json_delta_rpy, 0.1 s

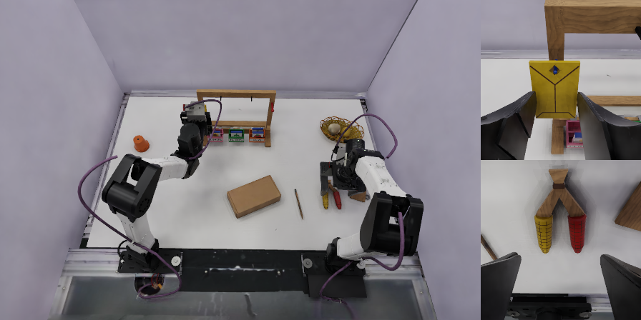R 241 -340 71, 17 -1 -99, -3 -100 0, 90. L 494 163 180, 100 0 -3, 0 -100 0, 49. Camera -149 10 974, 50 0 -87, 1 -100 1

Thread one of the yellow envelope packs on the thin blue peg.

{"right": {"grip": 1.00}, "left": {"position": {"x": 2.9, "y": -0.1, "z": -1.2}, "grip": 0.41}}
